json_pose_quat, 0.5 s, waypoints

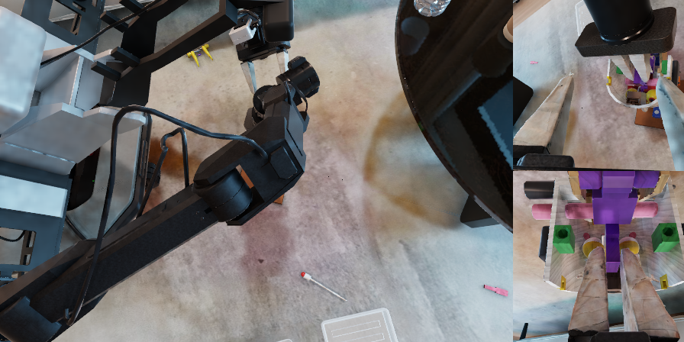R 329 50 244, 5 18 -98, -97 25 0, 10. L 324 121 342, 21 -90 -38, -89 -1 -46, 70. Camera 298 -308 987, 0 33 -94, 100 0 0
{"right": {"position": [0.329, 0.050, 0.244], "rotation": [0.075, -0.610, 0.787, 0.058], "gripper": 0.010}, "left": {"position": [0.324, 0.121, 0.342], "rotation": [0.224, 0.493, -0.667, 0.512], "gripper": 0.070}}

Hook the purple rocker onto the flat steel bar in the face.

{"right": {"position": [0.328, 0.051, 0.244], "rotation": [0.075, -0.610, 0.787, 0.057], "gripper": 0.025}, "left": {"position": [0.324, 0.120, 0.342], "rotation": [0.224, 0.493, -0.667, 0.511]}}
